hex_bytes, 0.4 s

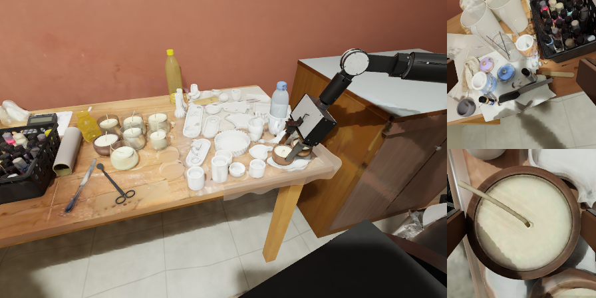R 203 439 523, -41 91 -2, -4 0 100, 73. L -608 102 156, -35 64 68, 91 40 10, 74. Base. Head -27 40. Camera 505, 0 64 76, 100 0 0

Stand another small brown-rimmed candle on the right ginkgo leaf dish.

7F37FC80D800800800854800800800800800800000800800800800800
